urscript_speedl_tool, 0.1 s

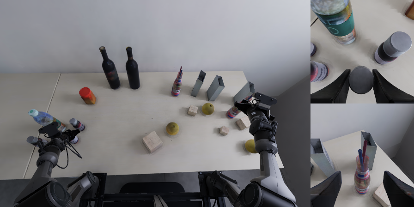R 479 611 340, 38 53 76, 90 0 -44, 64. L -448 758 222, -32 82 48, 84 0 55, 34. Camera 861, 2 88 48, 100 -2 0

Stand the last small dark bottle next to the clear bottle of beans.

speedl(in_tool([0.000, 0.000, 0.000, 0.00, 0.00, 0.00]), a=5) # right
rq_move(90) # right
speedl(in_tool([0.002, 0.003, -0.006, 0.00, 0.00, 0.00]), a=5) # left
rq_move(255) # left
